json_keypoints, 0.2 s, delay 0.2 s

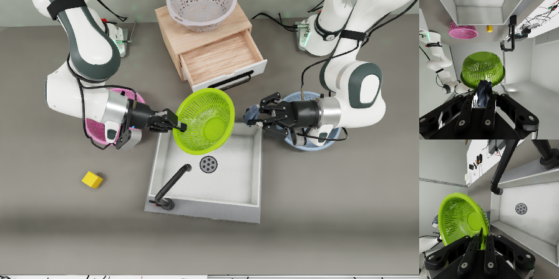R 552 -84 333, 4 81 -58, 0 -58 -81, 11. L 557 116 411, 6 -100 7, 100 6 7, 31. Camera 843 23 1026, -34 -3 -94, 1 100 -4
{"right": {"points": [547.2, -180.9, 402.7, 552.0, -74.7, 345.0, 552.0, -92.7, 320.0]}, "left": {"points": [550.6, 235.7, 402.8, 582.9, 117.8, 413.2, 532.0, 114.6, 409.5]}}

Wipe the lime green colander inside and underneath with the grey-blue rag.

{"right": {"points": [541.3, -206.3, 391.4, 537.2, -87.8, 370.3, 538.1, -92.9, 350.9]}, "left": {"points": [524.4, 182.8, 324.9, 543.0, 75.8, 376.8, 523.1, 74.1, 376.6]}}
